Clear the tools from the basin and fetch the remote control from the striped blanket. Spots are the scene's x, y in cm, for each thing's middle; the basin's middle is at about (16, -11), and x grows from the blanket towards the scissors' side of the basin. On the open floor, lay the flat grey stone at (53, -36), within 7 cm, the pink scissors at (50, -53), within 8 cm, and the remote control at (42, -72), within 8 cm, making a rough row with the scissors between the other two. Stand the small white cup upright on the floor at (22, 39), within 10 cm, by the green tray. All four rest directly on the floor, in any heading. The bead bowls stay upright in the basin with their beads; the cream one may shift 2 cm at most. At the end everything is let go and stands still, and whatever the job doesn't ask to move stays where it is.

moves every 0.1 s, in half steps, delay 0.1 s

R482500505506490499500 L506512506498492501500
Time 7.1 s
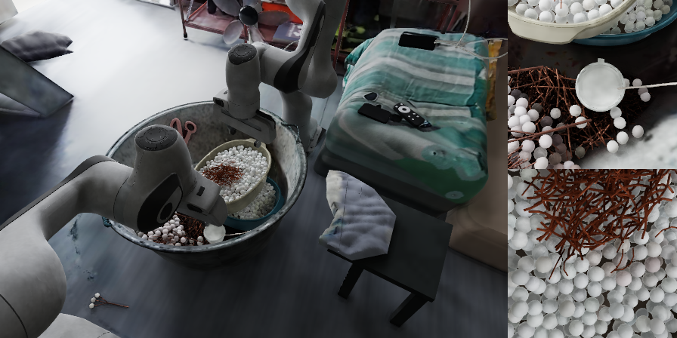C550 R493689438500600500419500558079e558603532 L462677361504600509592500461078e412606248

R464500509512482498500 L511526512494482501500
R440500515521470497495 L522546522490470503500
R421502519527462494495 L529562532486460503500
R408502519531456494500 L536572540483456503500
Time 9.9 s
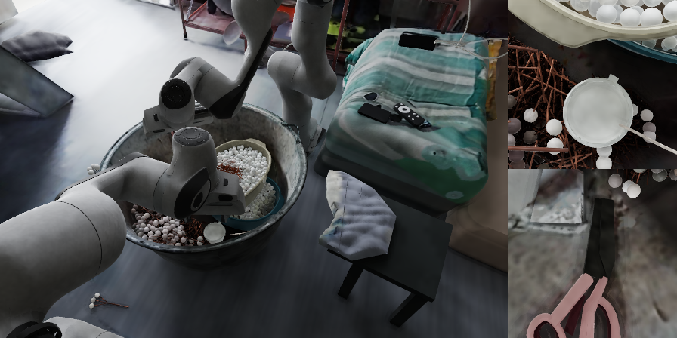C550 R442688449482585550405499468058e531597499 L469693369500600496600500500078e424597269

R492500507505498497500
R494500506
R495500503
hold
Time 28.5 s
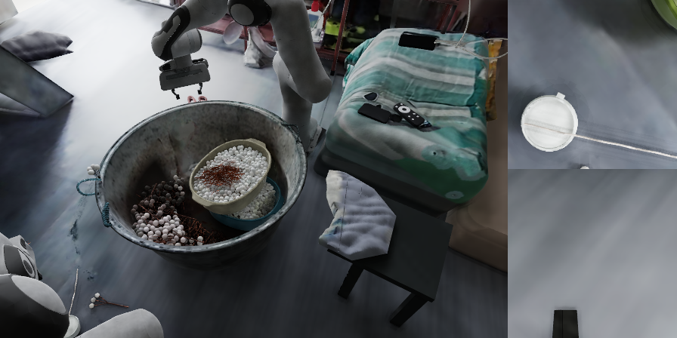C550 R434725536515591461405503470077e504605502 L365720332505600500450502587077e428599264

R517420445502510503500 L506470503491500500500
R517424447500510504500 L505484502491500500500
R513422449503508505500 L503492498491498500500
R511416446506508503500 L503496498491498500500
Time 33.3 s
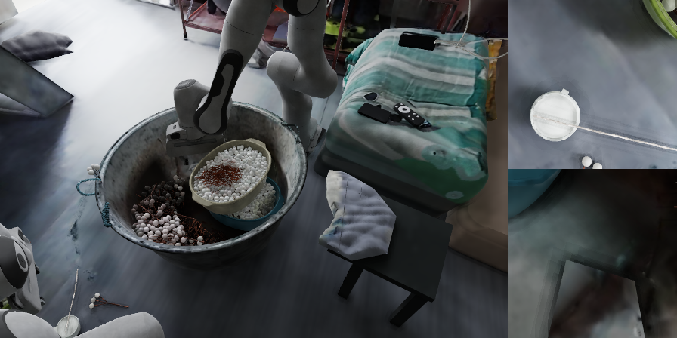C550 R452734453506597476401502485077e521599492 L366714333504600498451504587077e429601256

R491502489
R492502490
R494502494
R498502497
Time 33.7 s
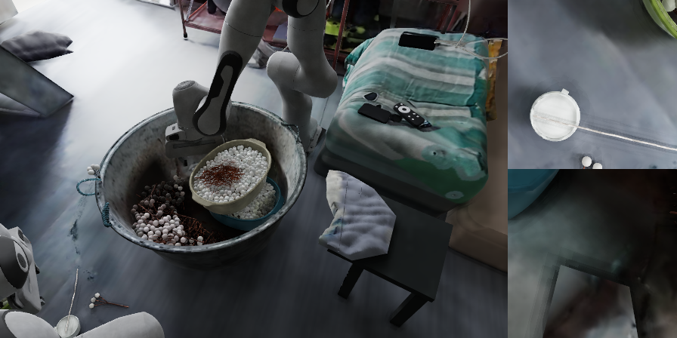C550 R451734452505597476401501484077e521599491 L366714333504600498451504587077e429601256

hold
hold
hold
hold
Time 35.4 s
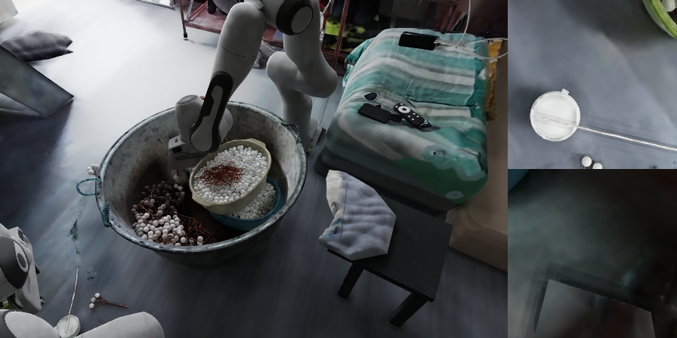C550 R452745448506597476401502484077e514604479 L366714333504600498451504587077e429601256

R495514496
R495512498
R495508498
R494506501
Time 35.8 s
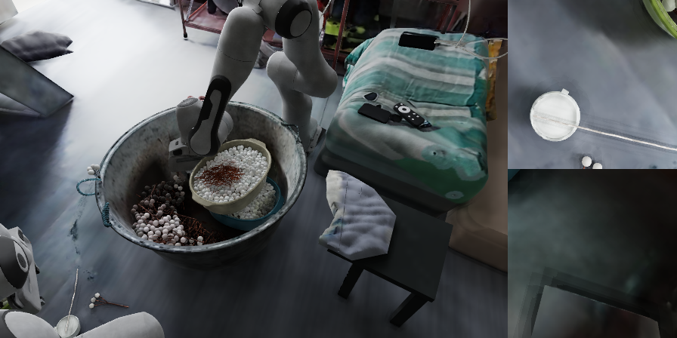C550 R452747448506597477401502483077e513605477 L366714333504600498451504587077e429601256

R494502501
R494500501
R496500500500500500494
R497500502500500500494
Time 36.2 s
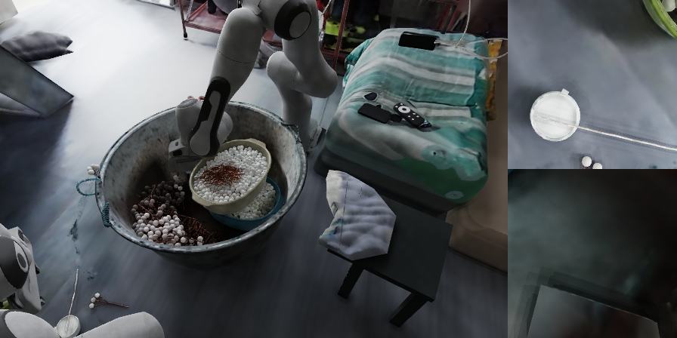C550 R452747448506597477401502483075e513606477 L366714333504600498451504587077e429601256

R497500502500500500489
R497500502500500500489
R498500501502500499489
R500500500502500499489
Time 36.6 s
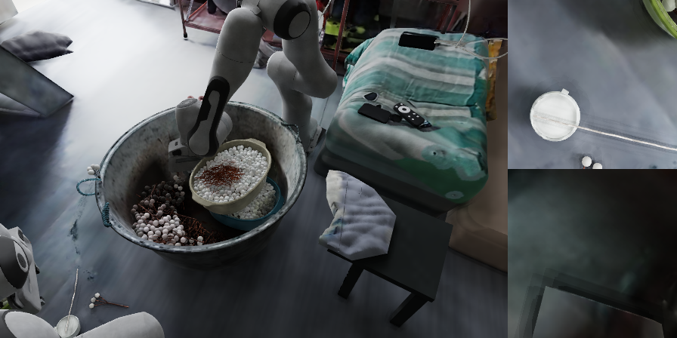C550 R452747448505597476401502484061e513606477 L366714333504600498451504587077e429601256

R500500500502500499494
R500500500502500499494
R500500500502500499494
R500500500502500499504
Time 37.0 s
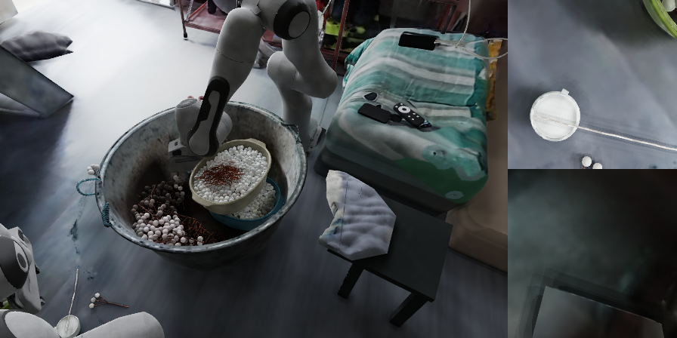C550 R451747448506597477401501483061e513606477 L366714333504600498451504587077e429601256

hold
hold
hold
hold
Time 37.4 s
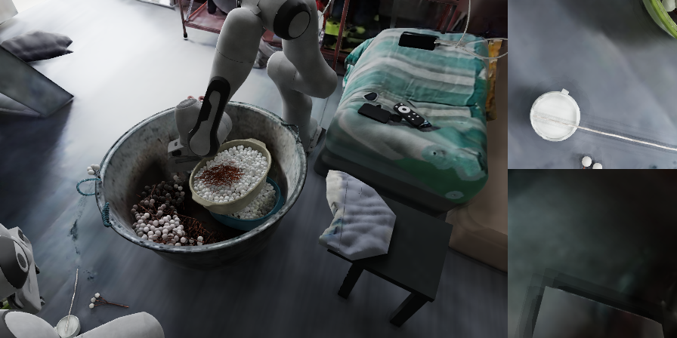C550 R451747448506597477401502483061e513606477 L366714333504600498451504587077e429601256

R503484505
R503468510
R503450514
R508432514
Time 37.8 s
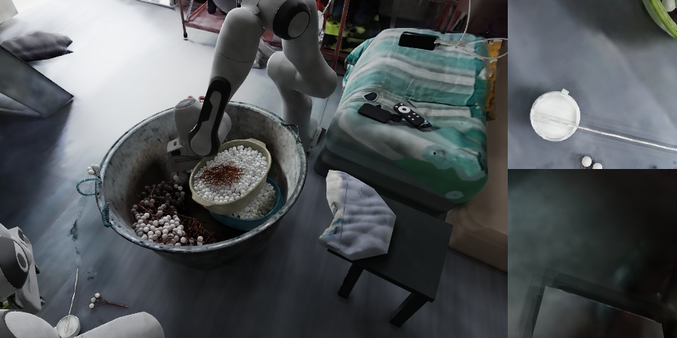C550 R450746449506598480401502483061e514605479 L366714333504600498451504587077e429601256

R511404517493502499500
R514384522490502499500
R515362526490502499500
R517348527487502498500
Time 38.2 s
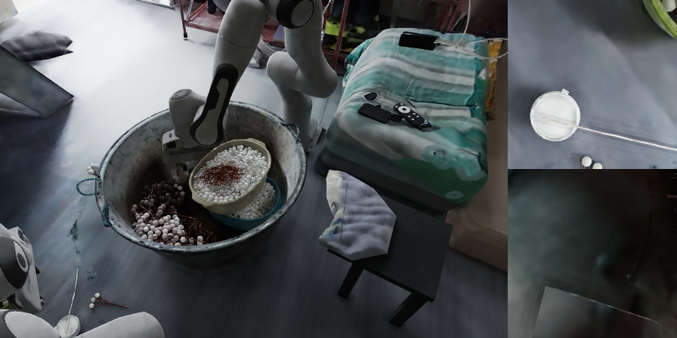C550 R448737452505598482401502483061e518602486 L366714333504600498451504587077e429601256

R518352524487502498500
R518362524487500498500
R513364527489500497500
R506362531490500499500
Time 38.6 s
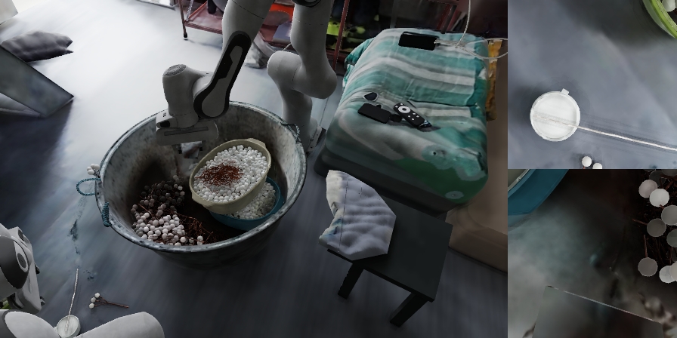C550 R446718455505598480401502484061e528597504 L366714333504600498451504587077e429601256

R496352530493500499500
R489344529493500499500
R488348527493500499500
R489358525
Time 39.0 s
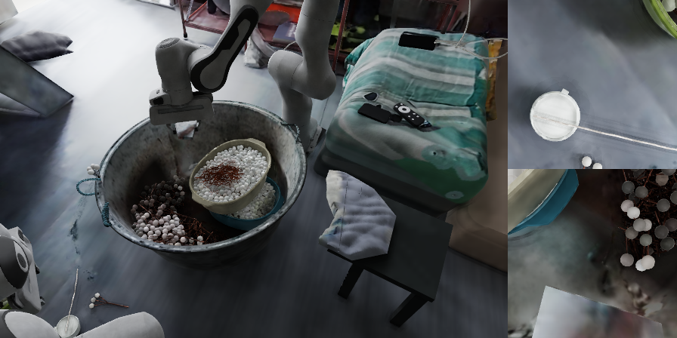C550 R443700460505598479401502484061e537597515 L366714333504600498451504587077e429601256

R497400515
R507440508
R512470500
R515486498
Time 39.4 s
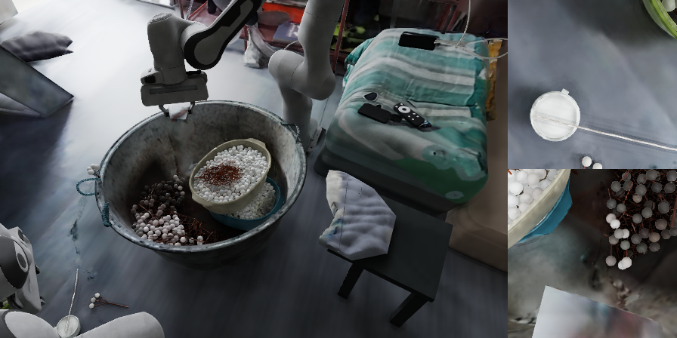C550 R441686463505597477401501485061e542598520 L366714333504600498451504587077e429601256

R515486498
R513486499
R512486500
R509486500
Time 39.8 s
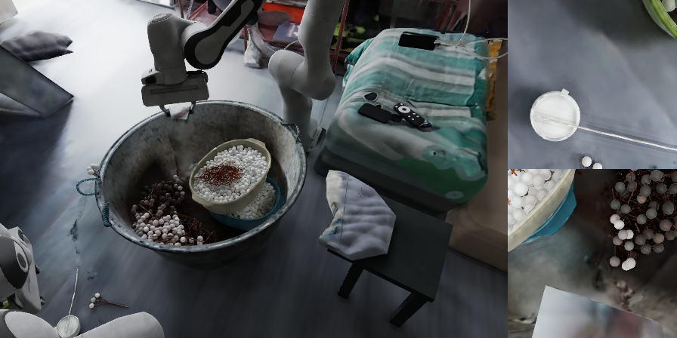C550 R441686462506597477401502484061e542598521 L366714333504600498451504587077e429601256

R505490502
R503494501
R503500501
R502504499
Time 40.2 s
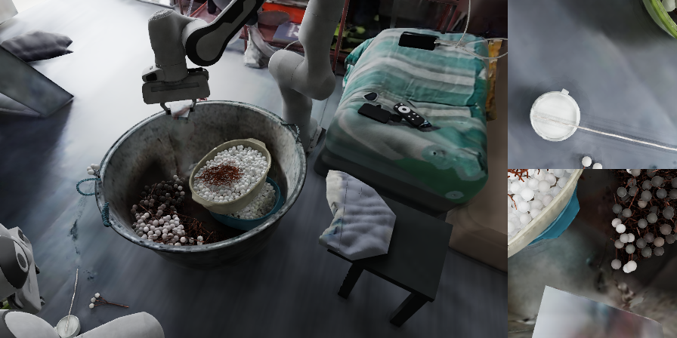C550 R442684463506597476401502484061e544598522 L366714333504600498451504587077e429601256

R502506499
R502506499
R502506499
hold
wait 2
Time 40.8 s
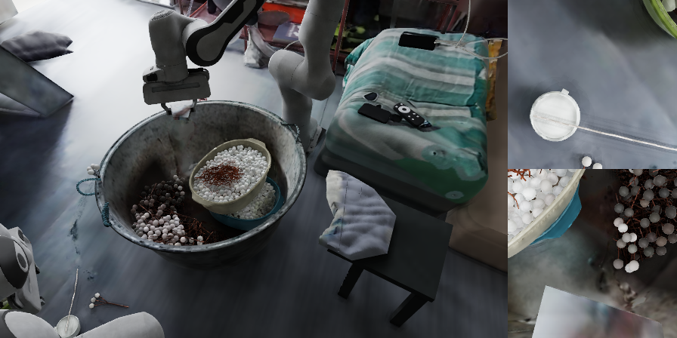C550 R443684463506597477401502484061e544598522 L366714333504600498451504587077e429601256

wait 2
R484500525501504502500
R470500553504508503500
R468500557504510503500
R459500571504512503500
R455498575504512503500
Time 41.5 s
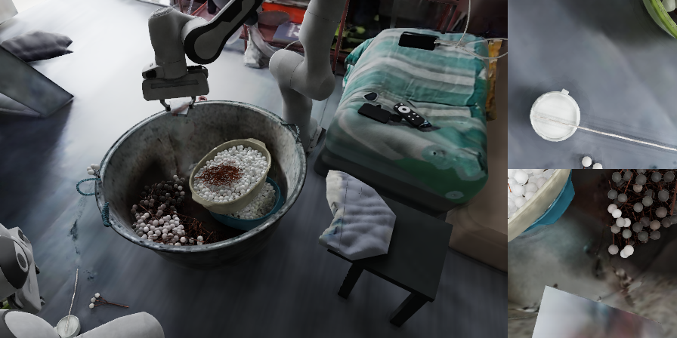C550 R441685469505597477401502488061e544598522 L366714333504600497451504587077e429601256

R449498581505512502500
R446498587505512502500
R442500589507512501500
R444502588507512501500
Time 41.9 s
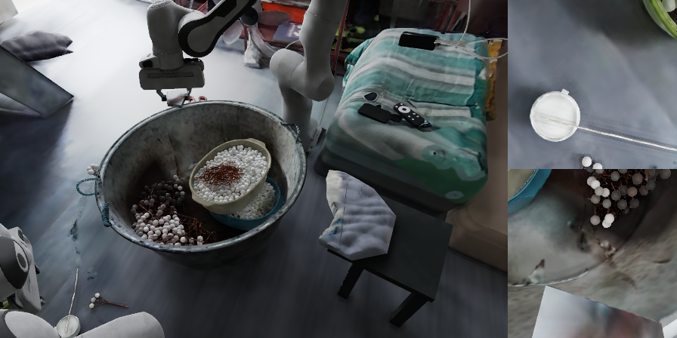C550 R434684482501598478400501497061e544598522 L366714333504600497451504587077e429601256

R444506588509512500500
R442510589509512500500
R441512588509512500500
R440524586509512500500
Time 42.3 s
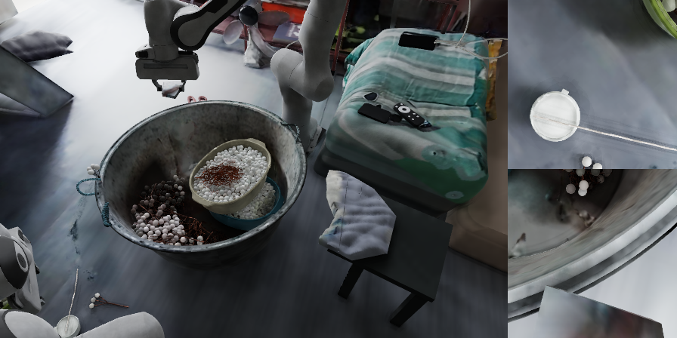C550 R429685494500598480400501506061e541598521 L366714333504600497451504587077e429601256

R441536583512514500500
R441544579512514500500
R447560569509508500500
R449574560507504501500
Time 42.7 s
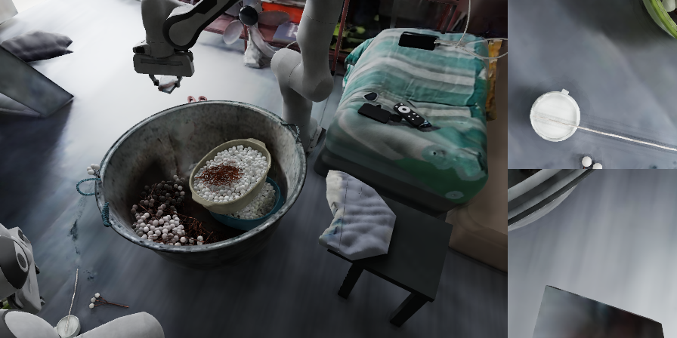C550 R424689504498599483401501513061e537597518 L366714333504600497451504587077e429601256

R453578551
R457588542
R463594532
R466596526
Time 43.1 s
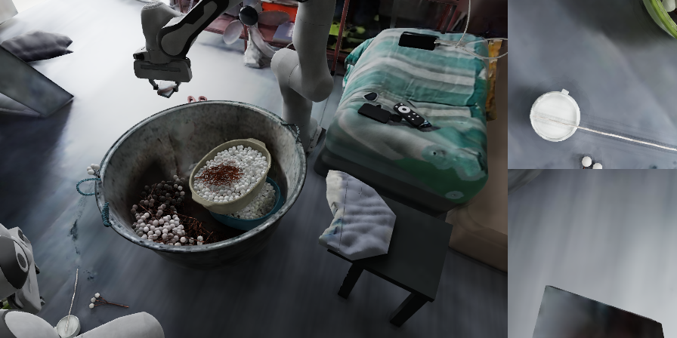C550 R420701511498599484401501516061e528597512 L366714333504600497451504587077e429601256

R469600519
R473602517
R477602517
R477604517
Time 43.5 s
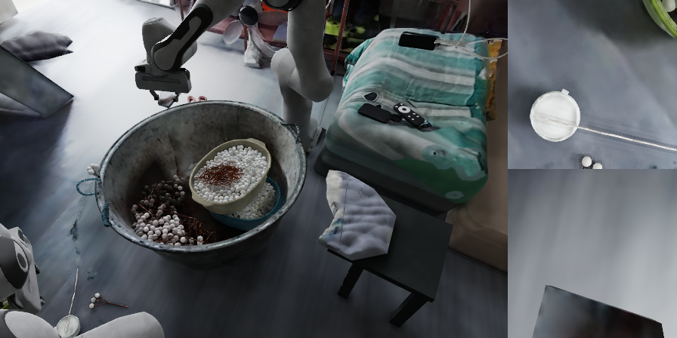C550 R417716513498599484401501516061e515600503 L366714333504600497451504587077e429601256

R479606516
R477604517
R478604519
R474604519
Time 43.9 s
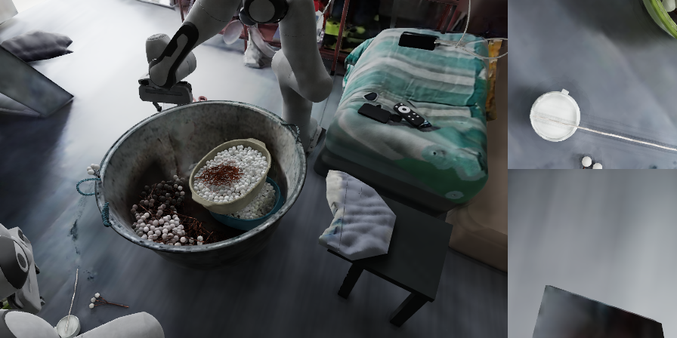C550 R417729513499599484401501516061e506604497 L366714333504600497451504587077e429601256

R471600518
R471602518
R471602518
R472596516
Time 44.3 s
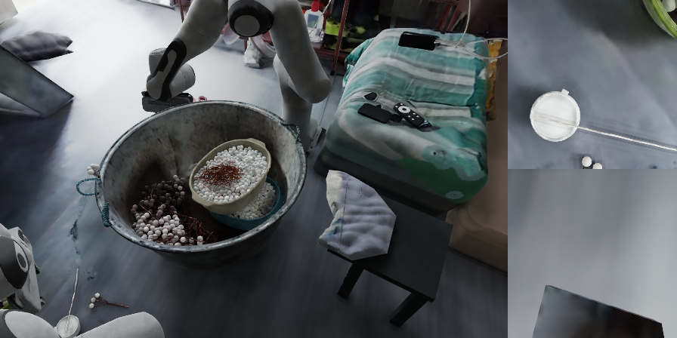C550 R416742515499599484401501516061e495611493 L366714333504600497451504587077e429601256

R474576515
R474566515
R476554514
R477542513
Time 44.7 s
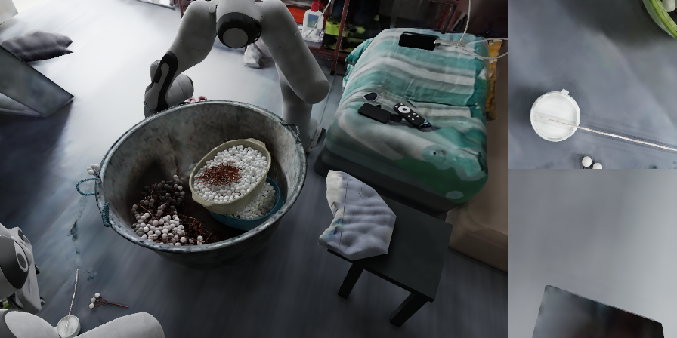C550 R415754516499599485401502516061e487618491 L366714333504600497451504587077e429601256

R481538511
R483536510
R484530509
R486530508
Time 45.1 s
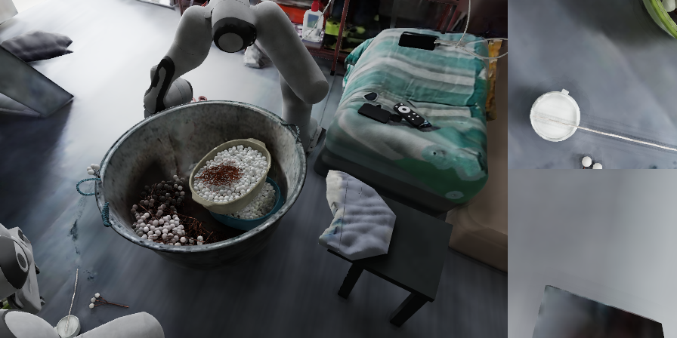C550 R414758516499599485401502516061e484620491 L366714333504600497451504587077e429601256

R486530508
R486530508
R487526510
R487524510
